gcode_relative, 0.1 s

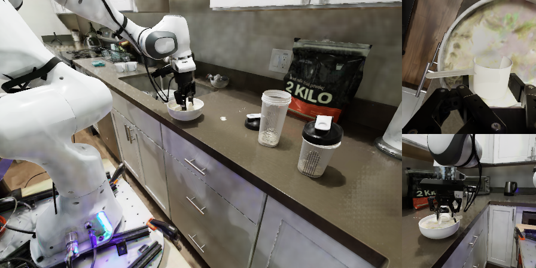R 468 174 65, 10 -3 -99, 91 42 8, 58. Camera -23 -491 408, 56 66 -50, 76 -65 0

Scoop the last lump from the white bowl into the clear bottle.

G4 P0
